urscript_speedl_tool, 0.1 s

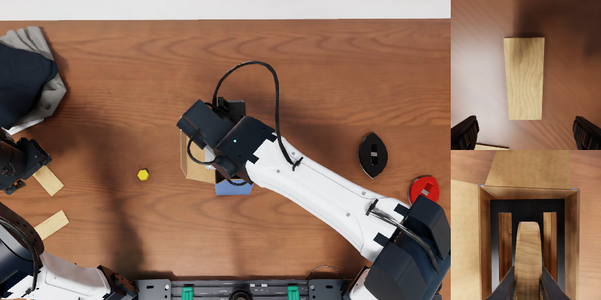R 14 655 241, 1 92 40, 100 -3 3, 16. L -445 726 208, -7 100 6, 69 1 73, 66. Camera 795, 0 94 34, 100 0 0

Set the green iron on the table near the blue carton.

speedl(in_tool([-0.013, 0.003, 0.021, 0.00, 0.00, 0.00]), a=5) # right
rq_move(255) # right
speedl(in_tool([0.000, 0.000, 0.000, 0.00, 0.00, 0.00]), a=5) # left
rq_move(80) # left
